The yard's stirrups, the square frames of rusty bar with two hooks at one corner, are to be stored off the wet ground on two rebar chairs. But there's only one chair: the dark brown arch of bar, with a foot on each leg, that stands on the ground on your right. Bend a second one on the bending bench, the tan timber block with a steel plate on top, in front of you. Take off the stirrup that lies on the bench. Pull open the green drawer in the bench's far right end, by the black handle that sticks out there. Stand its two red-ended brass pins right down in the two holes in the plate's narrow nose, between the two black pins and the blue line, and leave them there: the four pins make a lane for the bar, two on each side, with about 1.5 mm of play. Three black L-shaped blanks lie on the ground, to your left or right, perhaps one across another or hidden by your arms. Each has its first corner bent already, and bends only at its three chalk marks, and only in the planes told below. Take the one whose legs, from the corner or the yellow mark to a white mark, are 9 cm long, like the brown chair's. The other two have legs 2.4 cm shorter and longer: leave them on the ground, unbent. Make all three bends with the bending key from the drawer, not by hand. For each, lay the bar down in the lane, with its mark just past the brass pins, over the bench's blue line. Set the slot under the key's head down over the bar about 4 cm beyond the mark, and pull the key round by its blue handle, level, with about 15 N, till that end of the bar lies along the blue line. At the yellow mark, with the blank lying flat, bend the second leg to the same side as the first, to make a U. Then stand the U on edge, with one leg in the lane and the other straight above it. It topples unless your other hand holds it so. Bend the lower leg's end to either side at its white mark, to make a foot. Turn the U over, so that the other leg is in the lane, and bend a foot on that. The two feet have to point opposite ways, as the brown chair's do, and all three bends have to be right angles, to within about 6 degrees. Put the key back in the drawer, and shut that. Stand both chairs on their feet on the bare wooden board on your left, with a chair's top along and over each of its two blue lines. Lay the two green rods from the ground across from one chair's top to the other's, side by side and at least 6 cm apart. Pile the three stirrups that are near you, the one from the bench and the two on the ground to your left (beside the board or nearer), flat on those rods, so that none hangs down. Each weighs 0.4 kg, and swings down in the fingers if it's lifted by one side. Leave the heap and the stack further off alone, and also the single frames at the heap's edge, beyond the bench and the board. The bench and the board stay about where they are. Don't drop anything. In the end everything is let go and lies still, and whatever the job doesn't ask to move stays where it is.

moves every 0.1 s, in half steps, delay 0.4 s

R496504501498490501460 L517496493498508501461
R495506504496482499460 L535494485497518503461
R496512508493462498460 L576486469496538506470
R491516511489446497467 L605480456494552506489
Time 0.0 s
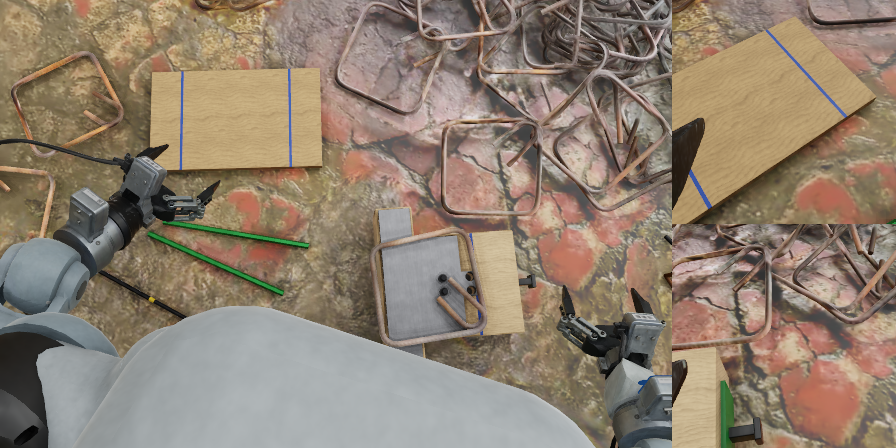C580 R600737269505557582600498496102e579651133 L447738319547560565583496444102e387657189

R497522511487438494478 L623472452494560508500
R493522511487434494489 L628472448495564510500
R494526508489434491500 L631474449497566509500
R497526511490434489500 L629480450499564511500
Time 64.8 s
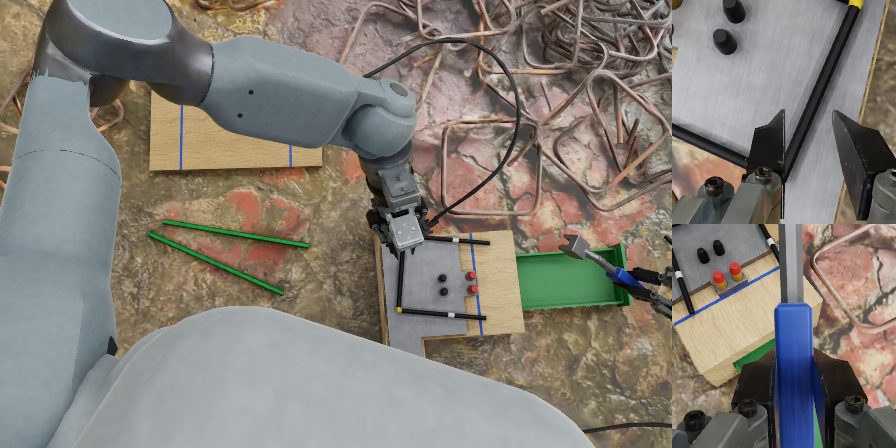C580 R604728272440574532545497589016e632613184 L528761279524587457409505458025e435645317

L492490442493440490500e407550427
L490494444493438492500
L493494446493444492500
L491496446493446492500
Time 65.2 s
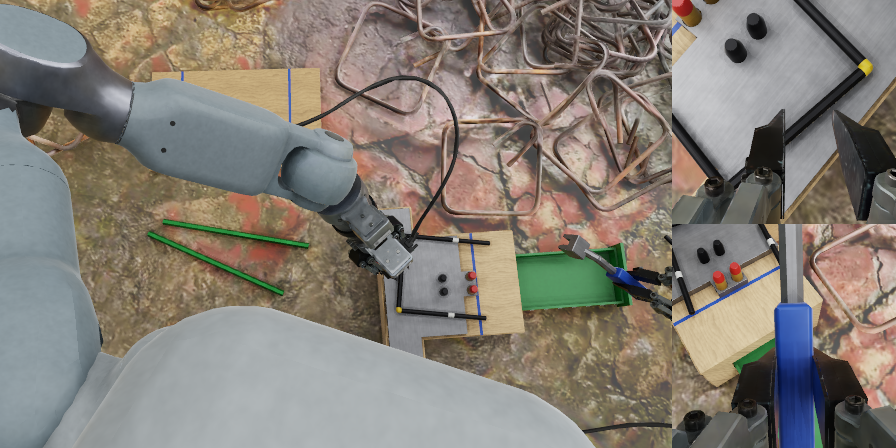C580 R604728272440574532545497589016e632613184 L527759271546584471436508424025e414651308

L493498458496454493500
L493500460494464496500
L497500478497476497500
L495500485497486499500
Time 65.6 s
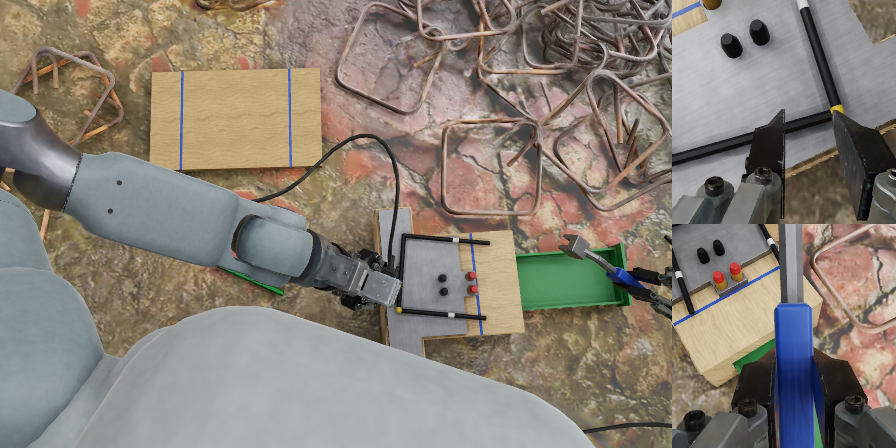C580 R604728272440574532545497589016e632613184 L527758265558581489470509405025e401659296

L498498494499494498500
hold
hold
hold
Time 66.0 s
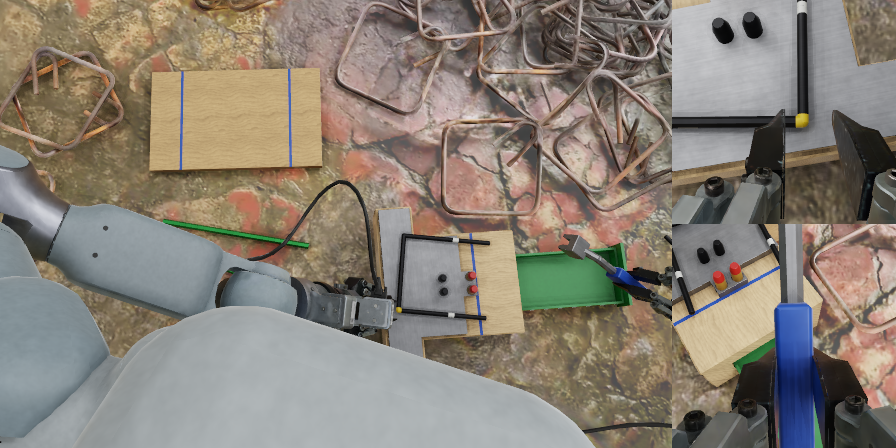C580 R604728272440574532545497589016e632613184 L526758259562579501492507401025e397666286

L512514505500500500494
L525528505500500500494
L537546505500500500495
L541558504
L537554505
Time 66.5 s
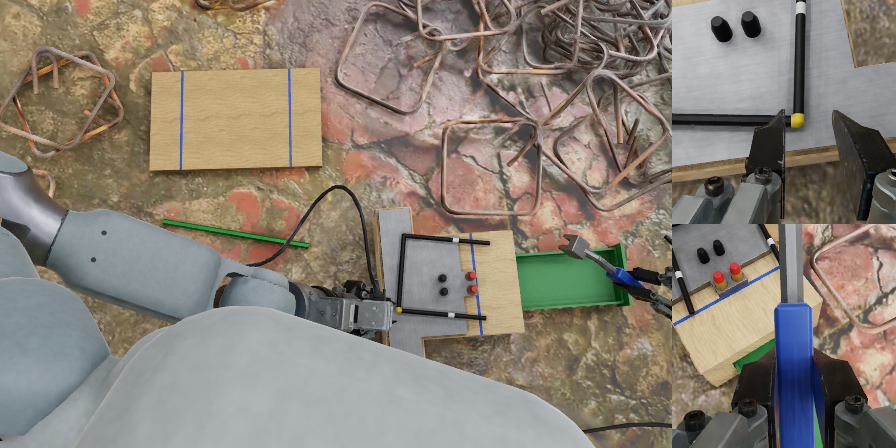C580 R604728272440574532545497589016e632613184 L526759258562578502494507400024e397667285

L527544506
L516528503
L509516501
L504508501e514500510
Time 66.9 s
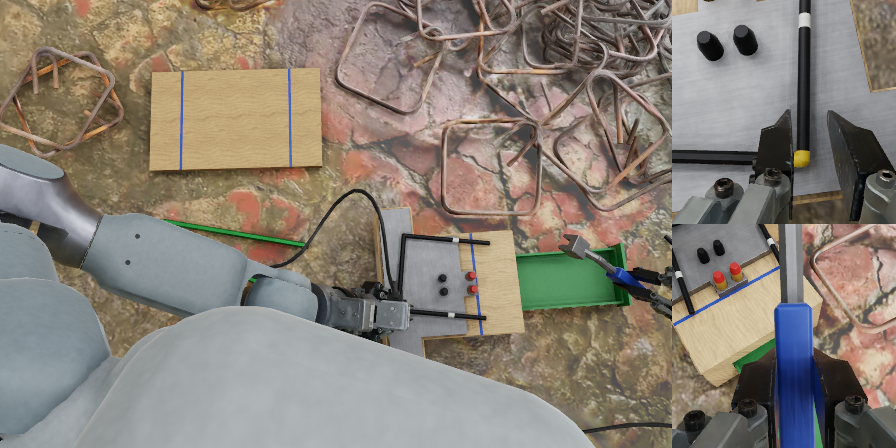C580 R604728272440574532545497589016e632613184 L535768259563578502494507400019e405674285

L504506499e512498511
L501504504501500502480
L499504503501500502480
L499502504500500500488
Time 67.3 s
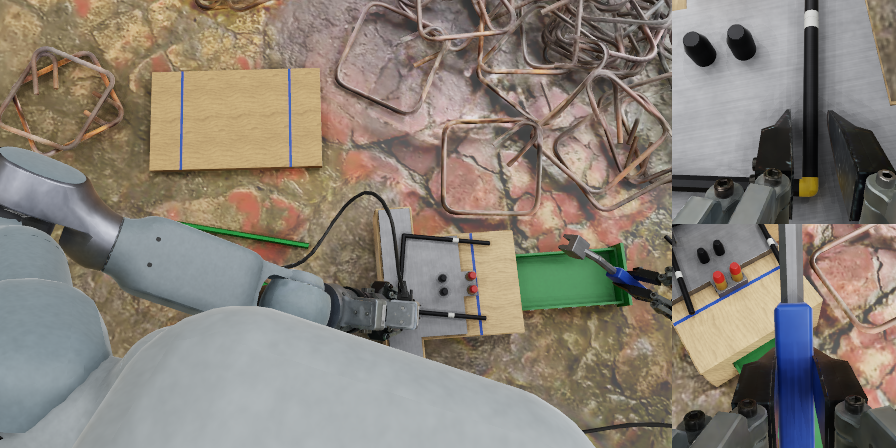C580 R604728272440574532545497589016e632613184 L537771259562578502494507400019e409676285

L499502504500500500492
L499502504500500500492
L499502503500500500492
hold
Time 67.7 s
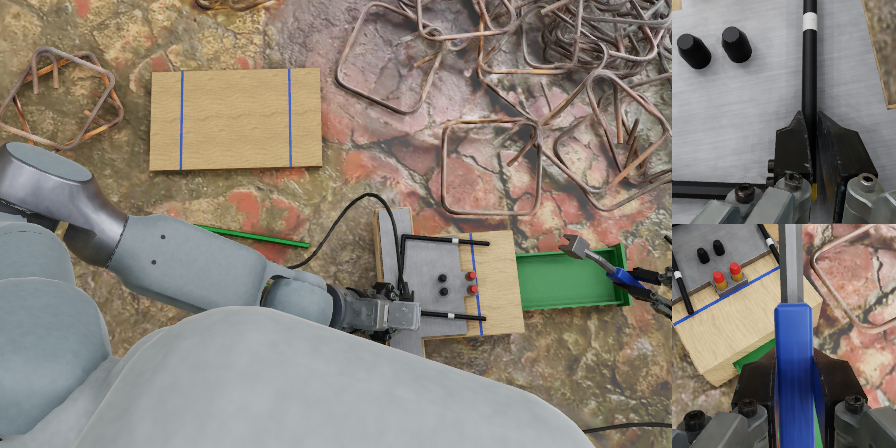C580 R604728272440574532545497589016e632613184 L538772259562578501494507400008e410676286

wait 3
L498484501
L498466501
L506430498496498499492
L516402497491498497492
L530392495469496495492
L536398488447494498492
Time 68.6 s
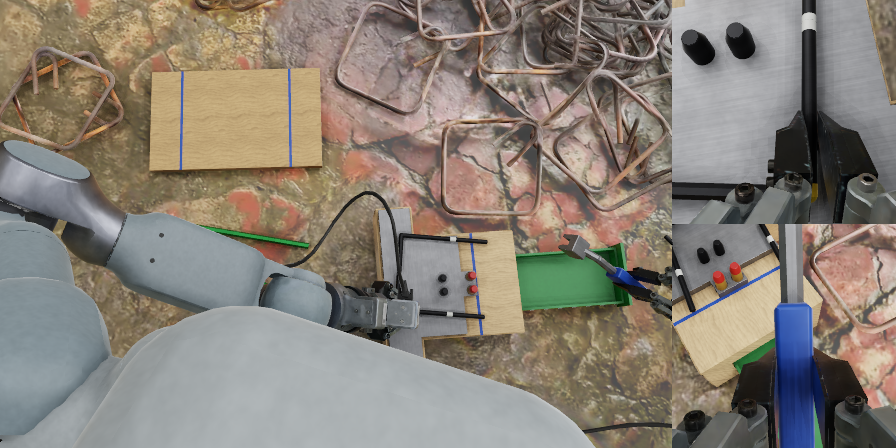C580 R604728272440574532545497589016e632613184 L536771260561579501494506400008e408674287

L539404504441494498492e506458546
L538412513440492496492e512456549
L532428528442492498492
L528440529441492498492
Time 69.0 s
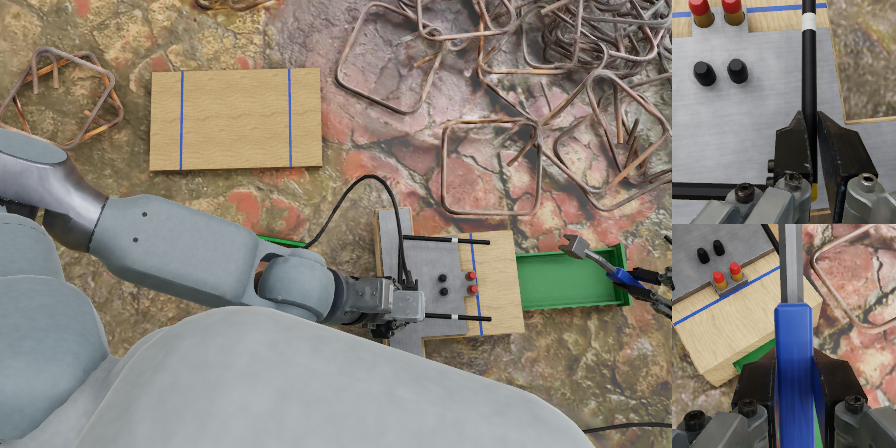C580 R604728272440574532545497589016e632613184 L538754257560579484497482402008e406669290

L527450538441492498492
L526458540439492499492e538480538
L524472547439492499492e549482541
L520486550441492500492
